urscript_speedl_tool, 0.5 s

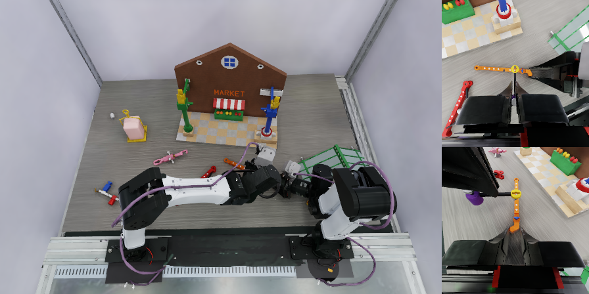R 168 947 395, -84 28 47, 48 -1 88, 24. L 105 878 389, 31 61 73, 91 2 -40, 4. Camera 966, -2 87 50, 100 2 0

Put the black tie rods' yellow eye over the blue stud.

speedl(in_tool([0.000, 0.000, 0.000, 0.00, 0.00, 0.00]), a=5) # right
rq_move(255) # right
speedl(in_tool([-0.032, 0.011, 0.027, -0.02, 0.01, 0.01]), a=5) # left
rq_move(255) # left
